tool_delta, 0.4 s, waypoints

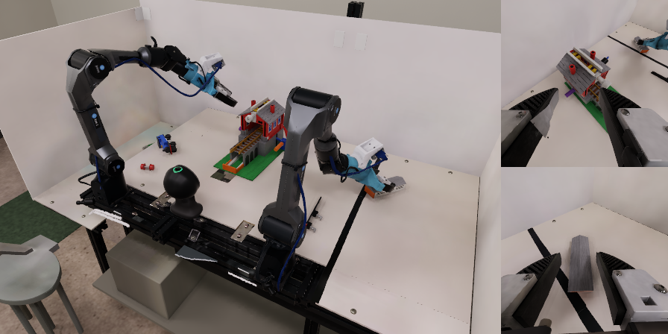R 402 646 865, 80 50 32, 37 0 -93, 62. L -70 494 1125, 75 63 21, 27 0 -96, 69. Camera 840, 0 57 82, 100 0 0

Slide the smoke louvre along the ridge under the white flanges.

R501501543500501500501 L500500500500500500501
